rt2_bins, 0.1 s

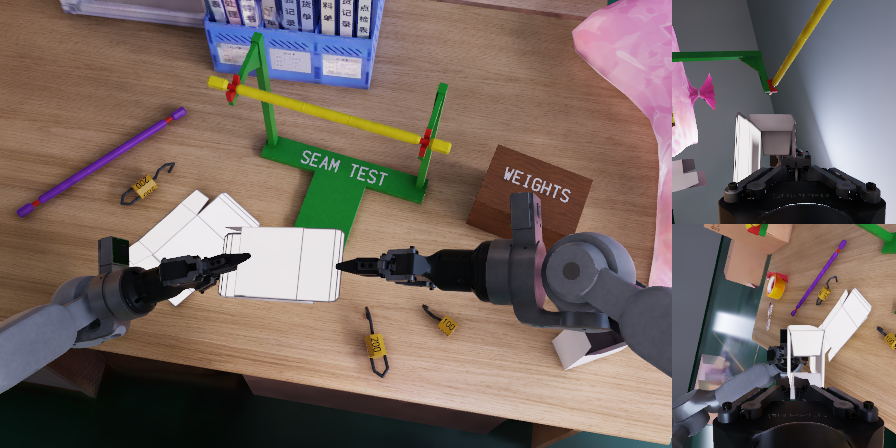R 402 52 275, -1 91 -41, 26 -39 -88, 5. L 408 188 214, 30 -84 46, -26 39 88, 2. Camera 92 -6 1163, 38 8 -92, 21 -98 0

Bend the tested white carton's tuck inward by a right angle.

0 128 128 128 128 128 128 255 128 128 128 128 128 128 254
